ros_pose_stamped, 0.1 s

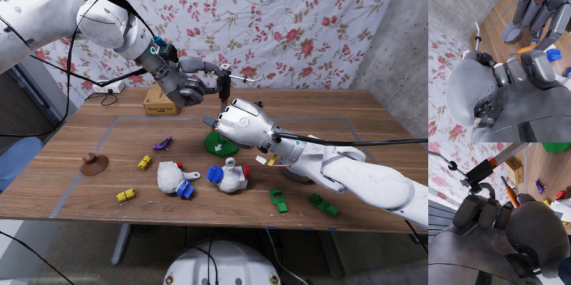R 486 26 202, 74 37 -56, -26 -61 -75, 14, tips -36 -150 232, -37 -174 233, -13 -138 139, 5 -143 129, 24 -148 124. L 586 13 282, 11 -99 -8, -7 7 -99, 22, tips -54 152 224, -54 183 224, -25 148 130, -6 152 122, 12 163 111. Camera 111 24 538, 69 1 -73, 0 -100 -1
right_pose: {position: {x: 0.4862, y: 0.0263, z: 0.2019}, orientation: {x: -0.836, y: 0.288, z: -0.325, w: 0.335}}
right_gripper: {position: 0.0136}
right_thumb: {thumb_x: -0.0357, thumb_y: -0.1500, thumb_z: 0.2320}
right_index: {index_x: -0.0374, index_y: -0.1737, index_z: 0.2333}
right_middle: {middle_x: -0.0128, middle_y: -0.1383, middle_z: 0.1392}
right_ring: {ring_x: 0.0050, ring_y: -0.1434, ring_z: 0.1293}
right_little: {little_x: 0.0242, little_y: -0.1484, little_z: 0.1235}
left_pose: {position: {x: 0.5855, y: 0.0129, z: 0.2823}, orientation: {x: -0.063, y: 0.733, z: -0.677, w: 0.016}}
left_gripper: {position: 0.0221}
left_thumb: {thumb_x: -0.0539, thumb_y: 0.1521, thumb_z: 0.2235}
left_index: {index_x: -0.0542, index_y: 0.1833, index_z: 0.2242}
left_middle: {middle_x: -0.0249, middle_y: 0.1478, middle_z: 0.1300}
left_ring: {ring_x: -0.0058, ring_y: 0.1522, ring_z: 0.1223}
left_little: {little_x: 0.0125, little_y: 0.1628, little_z: 0.1110}

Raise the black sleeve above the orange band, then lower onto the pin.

right_pose: {position: {x: 0.4900, y: 0.0289, z: 0.2020}, orientation: {x: -0.836, y: 0.288, z: -0.325, w: 0.334}}
right_gripper: {position: 0.0000}
right_thumb: {thumb_x: -0.0359, thumb_y: -0.1496, thumb_z: 0.2322}
right_index: {index_x: -0.0373, index_y: -0.1734, index_z: 0.2332}
left_pose: {position: {x: 0.5855, y: 0.0130, z: 0.2845}, orientation: {x: -0.061, y: 0.732, z: -0.678, w: 0.018}}
left_gripper: {position: 0.0000}
left_thumb: {thumb_x: -0.0539, thumb_y: 0.1519, thumb_z: 0.2236}
left_index: {index_x: -0.0541, index_y: 0.1832, index_z: 0.2242}
